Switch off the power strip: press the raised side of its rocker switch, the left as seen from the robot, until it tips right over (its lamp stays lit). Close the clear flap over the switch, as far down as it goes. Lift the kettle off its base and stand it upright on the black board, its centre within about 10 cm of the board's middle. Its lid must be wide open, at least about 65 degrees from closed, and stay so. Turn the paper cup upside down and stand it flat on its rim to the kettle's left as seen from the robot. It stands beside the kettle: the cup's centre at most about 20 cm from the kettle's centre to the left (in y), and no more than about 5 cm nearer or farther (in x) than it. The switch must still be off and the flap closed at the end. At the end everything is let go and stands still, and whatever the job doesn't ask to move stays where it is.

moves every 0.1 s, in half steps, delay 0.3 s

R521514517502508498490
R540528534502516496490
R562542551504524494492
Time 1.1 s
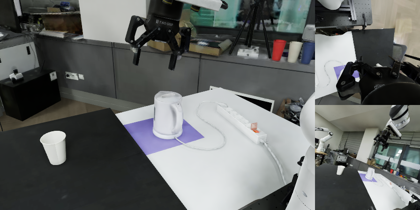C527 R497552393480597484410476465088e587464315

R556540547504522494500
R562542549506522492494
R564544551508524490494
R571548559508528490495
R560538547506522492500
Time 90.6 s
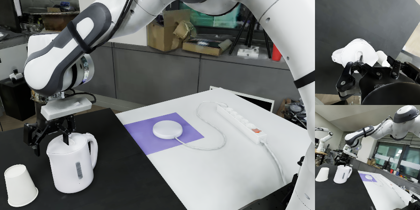C527 R419623407492599487437485424088e523503379

R490488498
R492486498
R492484498
R494482496
R496480496
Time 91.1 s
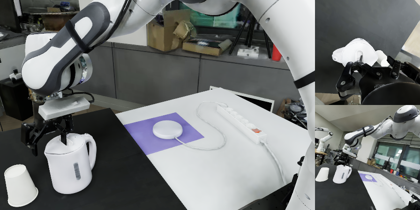C527 R418622407492599488437485424088e523503378

R496480494
R498478494
R498476492
R498472492
R500470492
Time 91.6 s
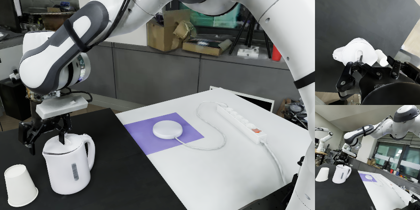C527 R416621406491599488437485424088e522502378

R502464494
R504460494
R508462498508504492500
R510464500517504487500
R514468505529504477500
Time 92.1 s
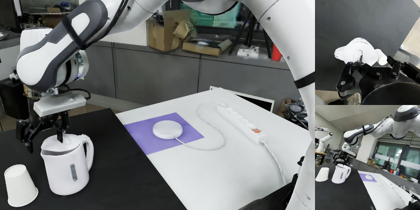C527 R416618406491599488437486424088e522502376

R517474513539504470500
R519480517544504468500
R517482523543504470500
R515486525531504479500
R511488525521504489500
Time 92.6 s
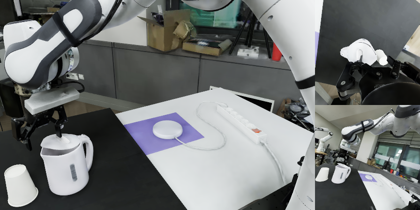C527 R417614405504600500436503423088e519500371

R509494526514504495500
R509498526512504497500
R507500522510504496500
R505500516510504498500
R502500510508502498500
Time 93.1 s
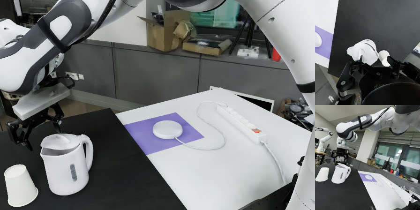C527 R418613406512599510437515424088e516501366

R500500506
hold
hold
hold
hold
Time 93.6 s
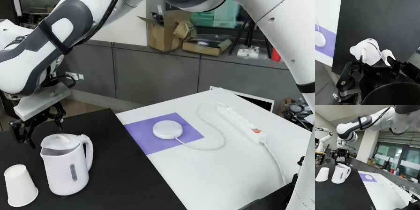C527 R419612408513598514436519425088e516501366

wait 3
R500516504504500494500
R500532510513500489500
R505538518515500489500
R509538524512500491500
R517516533506500494500
R526494541
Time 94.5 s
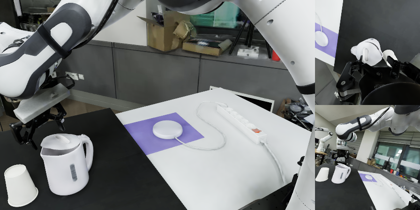C527 R419615410517597519437525426088e514503366

R528466541498500502500
R530446537492498506500
R536430534488498507500
R543424530484498509500
R553428524481498511500
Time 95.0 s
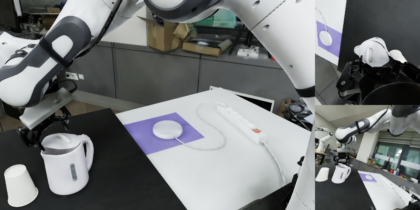C527 R422616417519596522437529428088e514504366

R559434523481496511500
R565450523482496509500
R563462525481496511500
R555474519483496511500
R545482514485496511500
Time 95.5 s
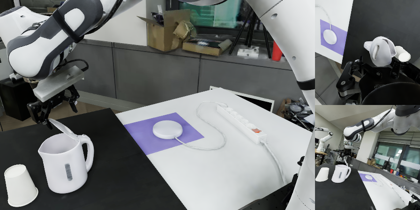C527 R428604427515597517435523427088e520498370

R524482493490496510500
R505478474492496510500
R490454457494496508500
R482430451494496508500
R490414457494496506500
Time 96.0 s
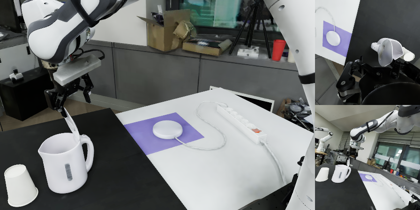C527 R435601433513598513435518427088e526493372

R500406466494498504500
R505430474494498504500
R507458480492498504500
R509484482492498502500
R507496482492496502500
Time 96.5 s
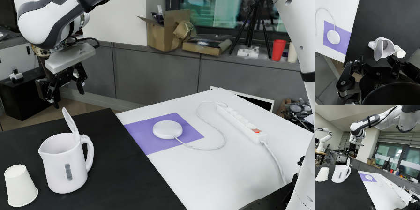C527 R432588429511599514435517426088e527489369

R507498482492496502500
R505498482492496502500
R507498486494498502500
R508498490
R508496494
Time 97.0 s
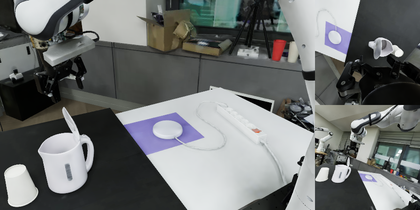C527 R432586428510599512435516425088e529488368

R506496496
R504496498
hold
hold
hold
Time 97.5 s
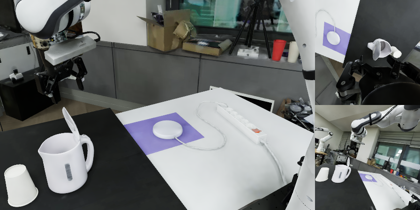C527 R433586427510599510436514425088e529487368

R496502502
R496502502
R496502502
R496502502
R496502502
R496502502
R496502502
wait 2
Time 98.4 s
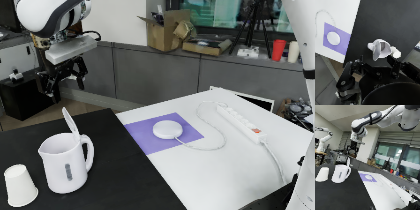C527 R433586427510599510436514425088e530486368

hold
R515478487
R529454473500504500500
R550442456500510500500
R563436447500514500500
R564446449500514498500
R564458453500514498500
